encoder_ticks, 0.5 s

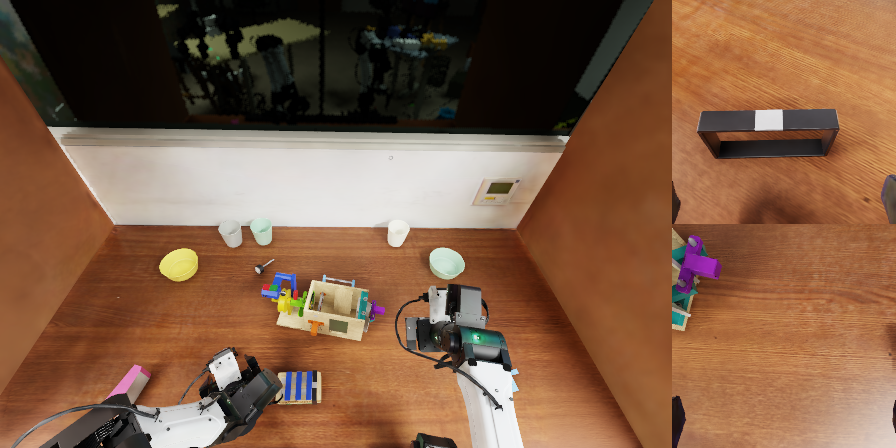R joints -10 58 55 -58 -5 -10, 248 -275 201, 49 1 -87, 2 -100 0, 93. L joints -47 75 11 -5 -57 -67, 217 221 39, 73 43 -53, 52 -86 2, 93. Camera -57 -32 886, 69 -3 -73, -1 -100 3
1938,2704,2679,1384,1988,1936,93,1517,2897,2169,1995,1405,1288,93

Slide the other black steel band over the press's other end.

1937,2704,2679,1384,1988,1936,94,1522,2909,2172,1994,1388,1290,94
